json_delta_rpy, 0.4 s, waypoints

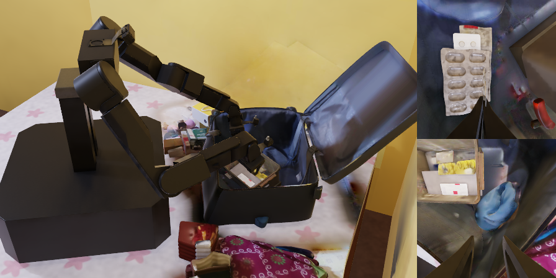R 512 -163 250, 24 25 -94, 45 -88 -12, 35. L 550 236 96, 15 -29 -94, -17 -95 27, 0. Camera 154 -1482 1318, 12 82 -56, 99 -14 0

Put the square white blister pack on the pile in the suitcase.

{"right": {"position": {"x": -0.2, "y": -0.3, "z": 0.0}, "rotation": {"roll": 0.1, "pitch": 0.1, "yaw": -0.1}}, "left": {"position": {"x": 2.1, "y": 5.3, "z": 0.7}, "rotation": {"roll": 0.0, "pitch": -0.2, "yaw": 0.0}}}
